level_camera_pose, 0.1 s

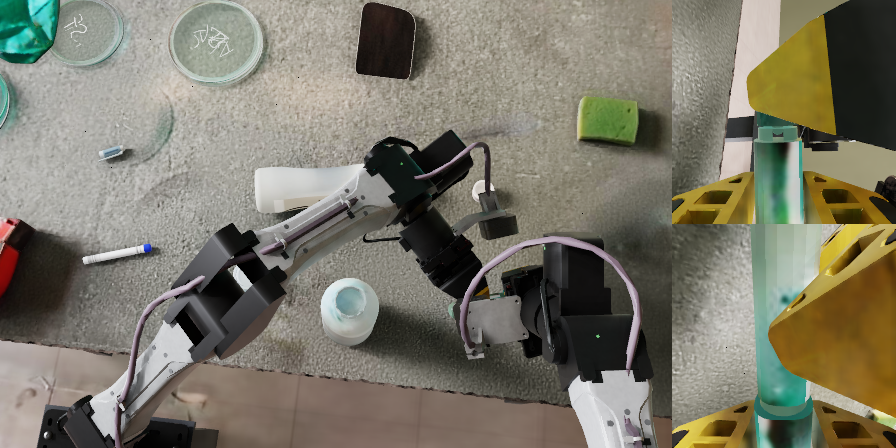R 232 923 163, -10 93 35, -25 -37 90, 23. L 182 924 160, 62 28 -74, 0 -94 -35, 23. Camera 1049, 0 96 27, 100 0 0
R558731291490593535475463590023 L546731290562528426500406465023

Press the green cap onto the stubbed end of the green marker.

R551732289480592533477463590010 L547730290562527426497407464009
